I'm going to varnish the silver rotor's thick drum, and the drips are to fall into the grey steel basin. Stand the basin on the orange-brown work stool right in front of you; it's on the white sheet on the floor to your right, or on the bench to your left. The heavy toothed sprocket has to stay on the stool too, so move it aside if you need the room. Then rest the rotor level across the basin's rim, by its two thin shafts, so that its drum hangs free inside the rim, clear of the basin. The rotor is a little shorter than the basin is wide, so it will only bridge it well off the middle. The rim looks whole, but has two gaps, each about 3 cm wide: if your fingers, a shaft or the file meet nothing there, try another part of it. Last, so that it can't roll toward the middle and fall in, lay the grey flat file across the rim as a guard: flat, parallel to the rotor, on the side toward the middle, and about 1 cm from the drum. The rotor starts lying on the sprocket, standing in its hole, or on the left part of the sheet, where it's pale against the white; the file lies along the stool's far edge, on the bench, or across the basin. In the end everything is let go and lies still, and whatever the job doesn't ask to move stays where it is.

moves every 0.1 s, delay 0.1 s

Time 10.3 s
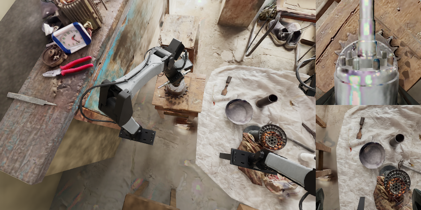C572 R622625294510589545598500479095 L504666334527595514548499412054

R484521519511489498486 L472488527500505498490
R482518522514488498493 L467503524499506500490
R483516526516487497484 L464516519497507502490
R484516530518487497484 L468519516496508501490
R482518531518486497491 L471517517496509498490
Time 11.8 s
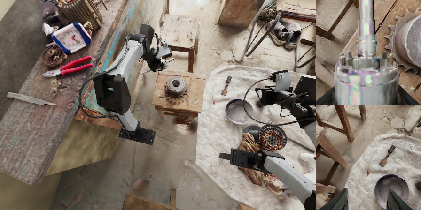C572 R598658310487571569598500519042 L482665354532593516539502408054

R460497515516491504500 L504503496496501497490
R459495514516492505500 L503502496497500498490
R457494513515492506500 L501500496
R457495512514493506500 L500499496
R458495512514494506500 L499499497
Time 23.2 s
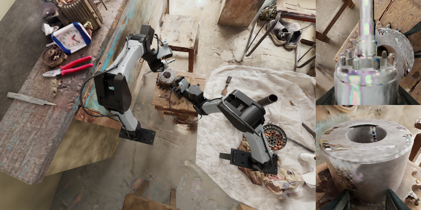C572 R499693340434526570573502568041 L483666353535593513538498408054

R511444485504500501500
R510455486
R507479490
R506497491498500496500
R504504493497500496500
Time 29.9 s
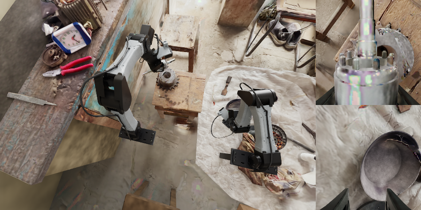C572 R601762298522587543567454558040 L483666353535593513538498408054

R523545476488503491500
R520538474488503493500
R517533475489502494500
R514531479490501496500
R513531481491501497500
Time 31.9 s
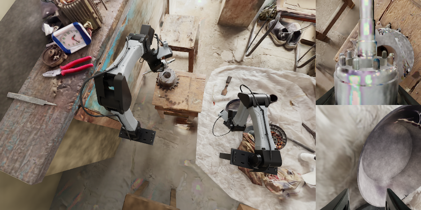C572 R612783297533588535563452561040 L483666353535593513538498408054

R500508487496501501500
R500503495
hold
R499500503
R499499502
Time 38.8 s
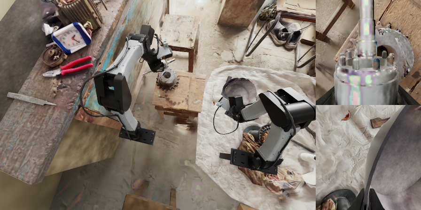C572 R594726309526585546550448569005 L483666353535593513538498408054

R481448484488495497495
R480446487489495497495
R480443491490495497495
R479440493491495497495
R480439494492495497495
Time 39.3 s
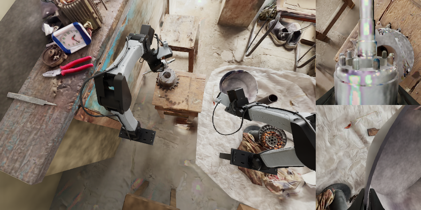C572 R584701309521587545544450575005 L483666353535593513538498408054

R480438494492495496495
R478442491492494496495
R476446490492494496495
R472455487493493496495
R469462486493493497495
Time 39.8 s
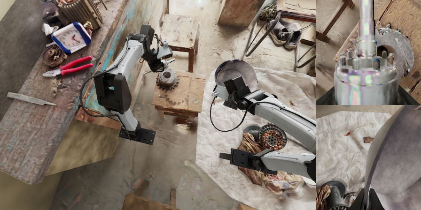C572 R573677310517587545537452579005 L483666353535593513538498408054

R466472484494493497495
R464479484495493497495
R473488487496495497495
R473498488495495496495
R471505488495495496495
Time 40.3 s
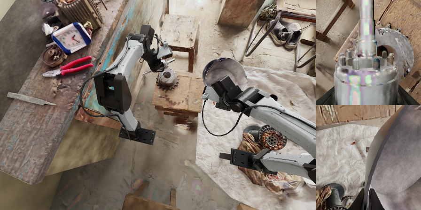C572 R557667305511588545528453584005 L483666353535593513538498408054

R469507489496495496495
R464508488497494497495
R462508489498494498495
R460510490498494498495
R471507494499496498495
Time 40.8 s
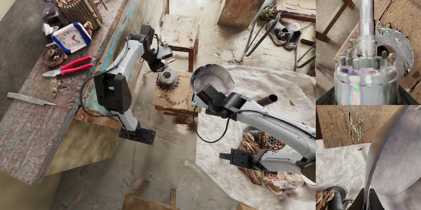C572 R544671299508590543519456588005 L483666353535593513538498408054

R472507495500497498495
R472506496500497498495
R471507496500497498495
R472507496500496498495
R477506497500497498495
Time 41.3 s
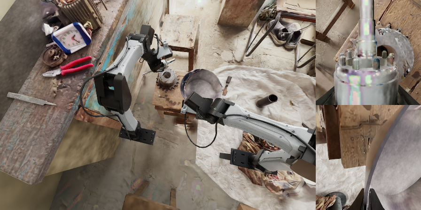C572 R533675296505590543513457589005 L483666353535593513538498408054

R486503500
R488502501
R489502500500499497495
R489503500500498497495
R489504499500498497495
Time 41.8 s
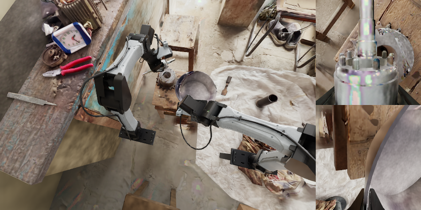C572 R527677294503590543512457590005 L483666353535593513538498408054

R490503500500498497495
R489503500500498496495
R489503500500498496495
R492502501500499497495
R496501501500499496495
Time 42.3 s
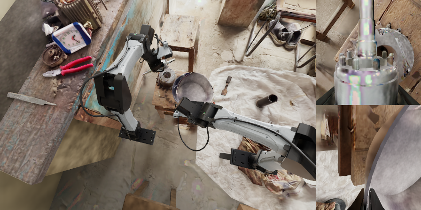C572 R524678293501590543509457590005 L483666353535593513538498408054

R499501502500500496495
R499501502500500496495
R499501502500500496495
R499501502500500496495
R500501502500500496495
R502500500500500497495
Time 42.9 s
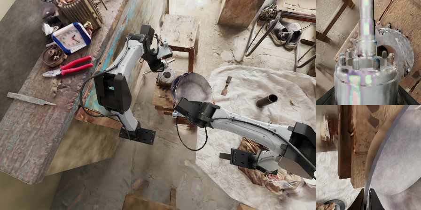C572 R522678294502590543509457590005 L483666353535593513538498408054

R504500499
R504500499
R502500499
hold
hold
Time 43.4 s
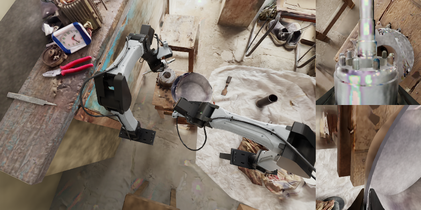C572 R523678293504590543508457590005 L483666353535593513538498408054

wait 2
R499504500
R499509500
R498515499
R498521499499500501495
R500520498
R503522497
R503521497
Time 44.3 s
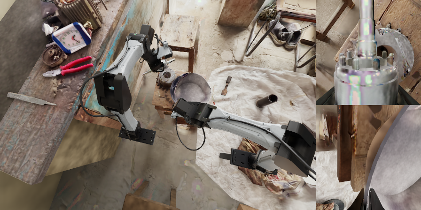C572 R522681294503590544508456590005 L483666353535593513538498408054

R503519498
R503519498
R503519497
R503519497
R503518497
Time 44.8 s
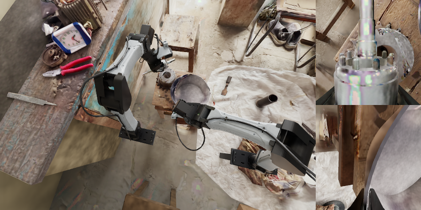C572 R522685294503590544508456589005 L483666353535593513538498408054

R503517497
R503516497
R504514497
R504513496
R505512496
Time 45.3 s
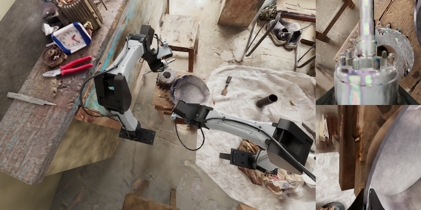C572 R522687294503590544508456589005 L483666353535593513538498408054

R505511496
R505511496
R505511496
R504509496
R502506498
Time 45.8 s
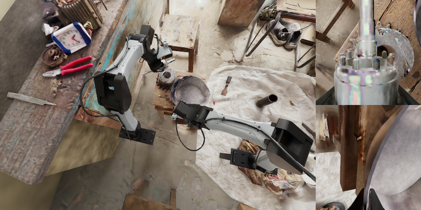C572 R522688294503590544508456589005 L483666353535593513538498408054

R501504498
R501504498
R500504497
R500504497
R500503496
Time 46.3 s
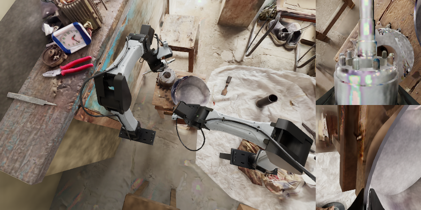C572 R522689294503590544508455589005 L483666353535593513538498408054

R500503497
R500503497
R500503497
R500503497
R500503497
R500503497498500500530
R500503497498500500530
R501503497498500500522
R504503495498500498500
R505503495498500497500
R505503496498500497500
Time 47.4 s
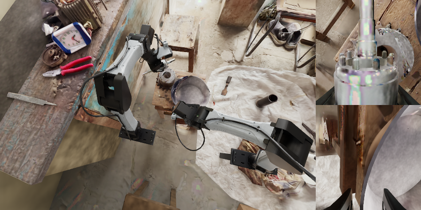C572 R521689294501589545509455589034 L483666353535593513538498408054

R506503497498500497500 L505501496500499501490
R505502497 L509501492500497501490
R502493495 L520501484500493503490
R500484492 L529501476500490505490
R499481493 L528500477500490504490
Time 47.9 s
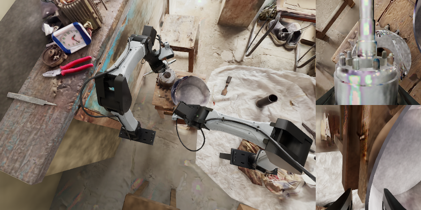C572 R523690293504590542508457590034 L486666351533594513541499409054

R497471492502500502500 L528499478501487504490
R497462492504500504500 L525500482502483506490
R497456493505500504500 L522502485504481507490
R505453492505500504505 L524502484504481508490
R513453492505500504505 L527502482504481508490
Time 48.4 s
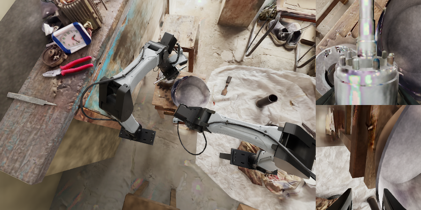C572 R524684288506591541507459591035 L500666339527595514549499413054

R520457491505501503500 L525501484505481508490
R528460489504500502505 L520507490506480508490
R534465487503500500505 L514513497507479508490
R537468486 L510518503508478508490
R536469487502500499505 L504524511509481508490
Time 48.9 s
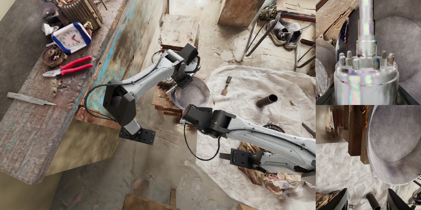C572 R532671283503590543509457590043 L513666328521596516561500421054

R533472489502499499505 L499528516509484507490
R530476491 L495530519509487508490
R526480493 L493528518509489508490
R522483494 L494524518509491508490
R516487497 L496519517509493507490
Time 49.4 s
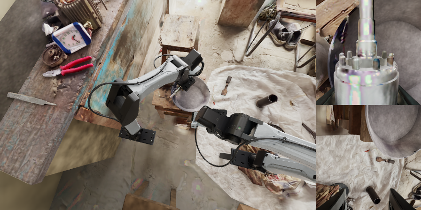C572 R542662279503590543510457590047 L514672328516596521571503430054

R514488497 L496515516509495507490
R512489498 L495513515508495507490
R512488498 L494513514508496507490
R511488498 L492514513507496508490
R511488498 L492514513507496508490
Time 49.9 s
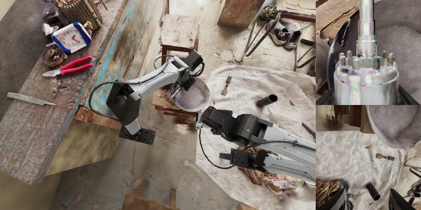C572 R546660277504590543509457590047 L515673329517596522573503431054

R511488498 L492511512507496508490
R509490499 L493507511506497506490
R507492500 L493501509506498505490
R505493501 L494498508505498503490
R504494501 L495497506504499502490
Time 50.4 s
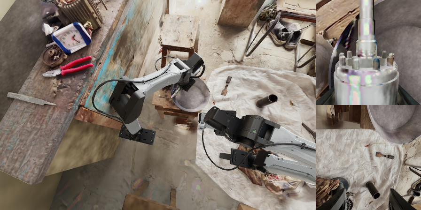C572 R548658276504590543509457590047 L514677331511596526574509433054

R503493501 L497498503
R503493501 L497499501
R503494502 L498499500
R502496502
R501499501 L499498499
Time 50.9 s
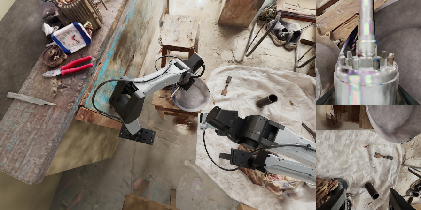C572 R549657276503590544508456589047 L514677332510595529574512434054

L500498500
L499498500
L499498500
L500498500
L500498499
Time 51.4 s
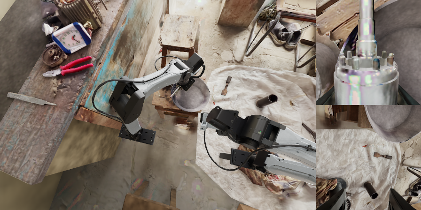C572 R549657277503589545508455589047 L514677332510595529574512434054

L500498499
L500502500
L500506500
L500512501
L501515501500500500490
L502513502
L504513503
L504513504
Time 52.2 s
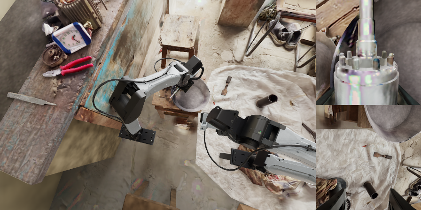C572 R549657277503589545508455589047 L513680331509596528574512434054

L504513503
L503515502
L502516501
L502516501
L501516501
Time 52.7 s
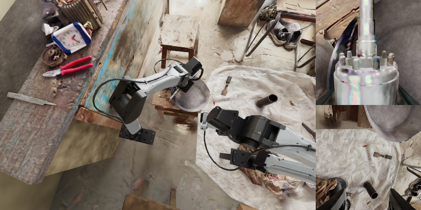C572 R549657277503589545508455589047 L513682331510595529574512434054

L500516500
L501514501
L501512501
L502510501
L502510501
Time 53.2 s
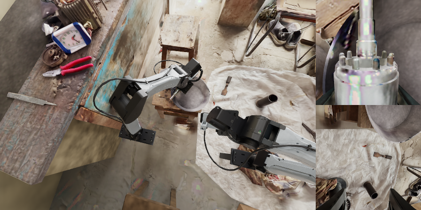C572 R549657277503589545508455589047 L513684331510595529574512434054

L501510501
L501510501
L501509500
L501509500
L501509500
L500508500
L501508500
L501508500
L501508500
L500507499
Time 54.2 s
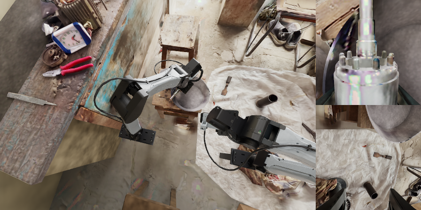C572 R549657277503589545508455589047 L513684331510595530574513434054

L500508498
L500507498
L500507498
L500507498
L500503499499500500514
L500498500500500500510
L500496500500500500513
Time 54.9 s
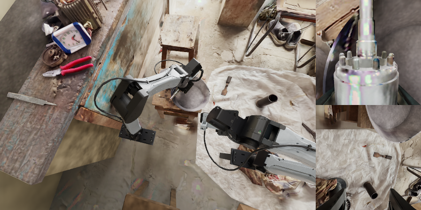C572 R549657277503589545508455589047 L514684333511594532574513434059

L492497491496500503500
L485498484492501506500
L482498481491501507500
L480488479491500508500
L477480477490500509500
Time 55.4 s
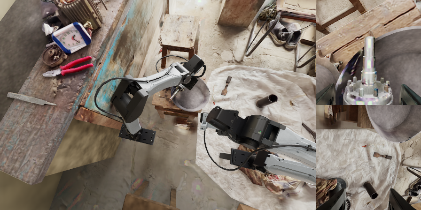C572 R549657277503589545508455589047 L519679338517591539575514436067

L464471474491496509500
L453465470492491508500
L434463465494484508500
L423463464495479508500
L434481467493483509495
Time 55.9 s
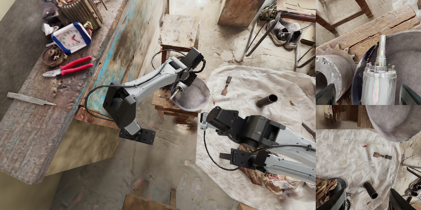C572 R549657277503589545508455589047 L513663337515588544581515443067

L430488465492481511495
L425492463491479512500
L434499464490483512500
L429490464492481510500
L426486463493479509500
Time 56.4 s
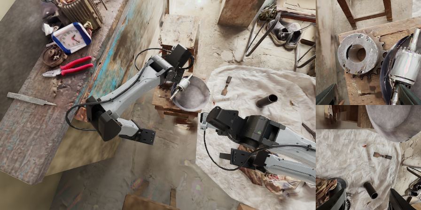C572 R549657277503589545508455589047 L497650334506585552592516463062

L436494465491482510500
L432489464493481510500
L430484463493479509500
L421475462495475508494
L436481465494481507494
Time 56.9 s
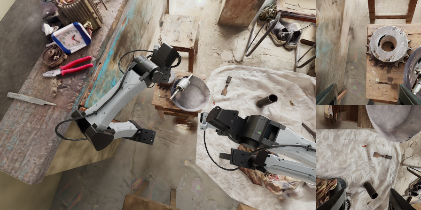C572 R549657277503589545508455589047 L479640331493582556597518487061

L435482462494481508500
L432485461492480509500
L423479460493476508500
L439486462493482507495
L440485459493482507495
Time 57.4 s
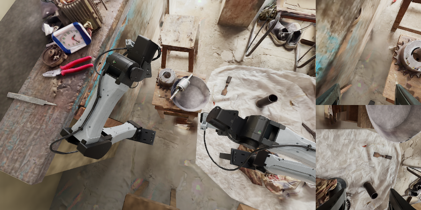C572 R549657277503589545508455589047 L459625328478577559597516515056

L438485458491481507500
L430479458493477506500
L428474456495476505500
L431476454495478505500
L435477455493479504500
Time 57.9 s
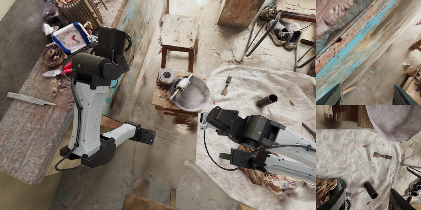C572 R549657277503589545508455589047 L435610323460571558588512547052

L440480457492481503494
L446482460491482501494
L458494463489486498495
L469502466488489495500
L480511470488494493500
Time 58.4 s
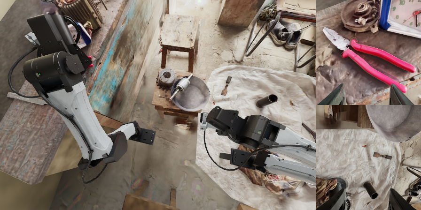C572 R549657277503589545508455589047 L407593314436562546564510577046

L483514468491493492500
L483517465493491491500
L489517470495493491500
L490520470497492492500
L489523470499492492500
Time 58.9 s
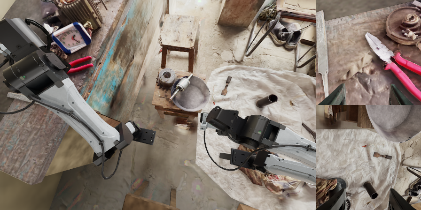C572 R549657277503589545508455589047 L393590304428562531546509588045

L491525470500492491500
L491526471501492492500
L492527475502493492500
L494529476502493491500
L495529485502497491500
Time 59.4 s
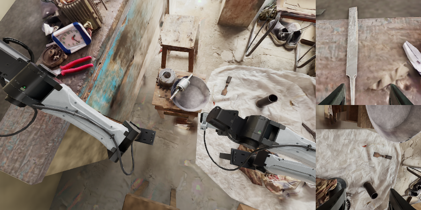C572 R549657277503589545508455589047 L381593291422560519527505596045

L498529493501500492500
L500529498501503491500
L503527500500503491500
L506525499500503492500
L508526501499504491500
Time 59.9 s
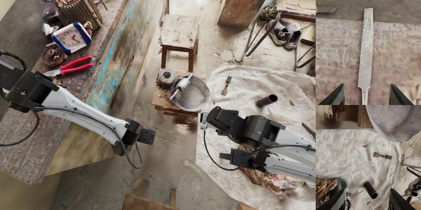C572 R549657277503589545508455589047 L374597288421559515520501598045

L508528501499504490500
L509526501499504491500
L509527502498504490500
L511527502498504490500
L513525501498504490500
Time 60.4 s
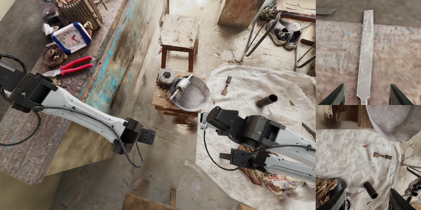C572 R549657277503589545508455589047 L371599288420558515520501598045

L514525500498504489500
L515525500498504489500
L516525499498504489500
L516524499498504489500
L515522499498504490500
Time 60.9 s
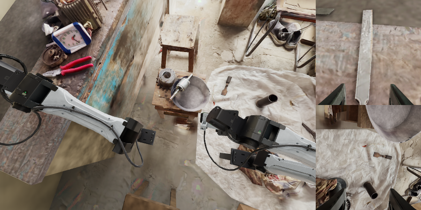C572 R549657277503589545508455589047 L371600289421559516521500598045

L515516498498503492500
L512512497498502494500
L509509497498501495500
L504506497498500497500
L501504498
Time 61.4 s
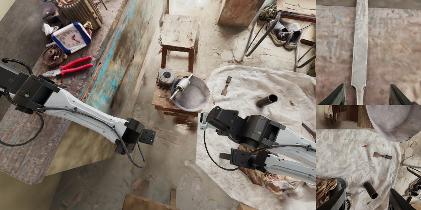C572 R549657277503589545508455589047 L375604289426565518524500597045

hold
hold
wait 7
L498499495
L497499490
L494502492
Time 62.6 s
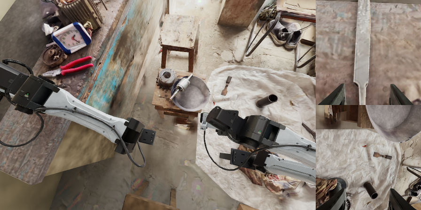C572 R549657277503589545508455589047 L375605287427566516523501597045

L493505500
L493504506502503501500
L493502508503503502500
L492500507503503502500
L492501507503503502500
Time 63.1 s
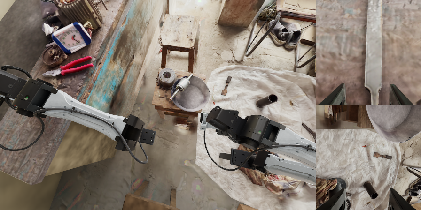C572 R549657277503589545508455589047 L372609285427567514521502598045

L492500507502503502500
L492500508502502502500
L494498507502502502500
L496497506502502502500
L499497506503502501500
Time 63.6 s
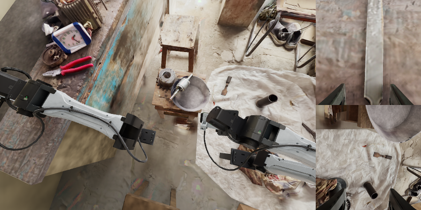C572 R549657277503589545508455589047 L370610285427567515521502598045

L499497506503502501500
L499497506502502501500
L499497505502502501500
L500497505
L500498504
L500498503
